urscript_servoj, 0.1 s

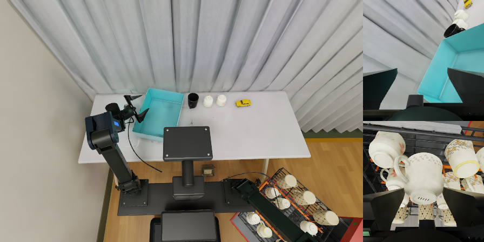R joints -148 146 78 -28 -27 -105, -263 -511 -50, 33 -35 -87, 70 71 -2, 64. L joints 17 117 48 48 63 -110, 449 231 205, 69 -71 -16, -53 -34 -78, 84. Camera -84 23 993, 47 0 -88, 0 -100 0
servoj([-2.5849, 2.5473, 1.3687, -0.4922, -0.4654, -1.8293]) # right
rq_move(63) # right
servoj([0.2973, 2.0501, 0.8449, 0.8325, 1.1001, -1.9161]) # left
rq_move(1) # left

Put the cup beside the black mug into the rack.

servoj([-2.5968, 2.6479, 1.4169, -0.4617, -0.4750, -1.8239]) # right
rq_move(187) # right
rq_move(0) # left
